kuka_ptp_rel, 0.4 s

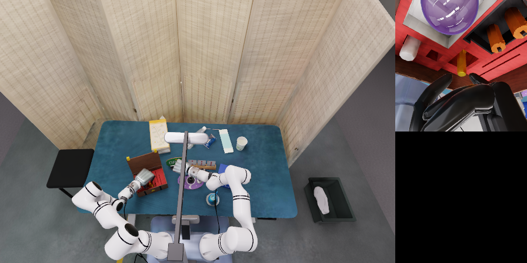R joints 90 -84 -2 -83 -53 34 -32, 430 43 112, -17 8 -98, 43 90 0, 35, tips -24 100 116, -42 128 139, -43 79 93, -54 79 74, -68 84 61. L joints -49 -71 12 -94 68 56 22, 376 246 72, -23 -41 -88, 87 -50 1, 22, tips 30 96 116, 53 117 134, 49 78 87, 63 78 74, 72 83 55. Camera -123 -33 1402, 56 -2 -83, 0 -100 2

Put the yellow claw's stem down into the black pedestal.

R: PTP_REL {A1 0.71, A2 1.85, A3 0.28, A4 -1.44, A5 0.43, A6 -0.63, A7 0.15}
R: GRIP(41.7)
L: PTP_REL {A1 0.49, A2 -1.76, A3 -0.01, A4 1.99, A5 0.23, A6 0.06, A7 -0.24}
L: GRIP(19.6)
